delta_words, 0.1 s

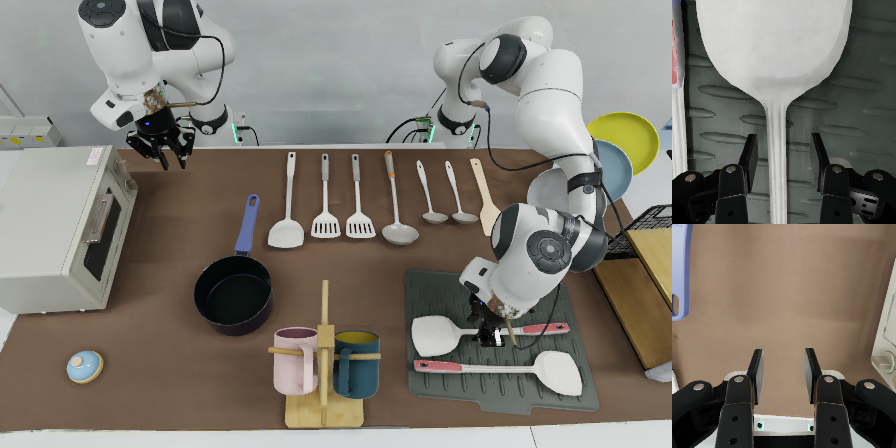R -344 649 618, 0 100 1, -99 0 -11, 34. L 335 855 322, -2 100 1, -6 -1 100, 42. Camera 883, 2 82 58, 100 -2 0

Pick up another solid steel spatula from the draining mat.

R right 0 close 1 L right 2 down 6 near 7 tipnear 1 tipright 1 open 1
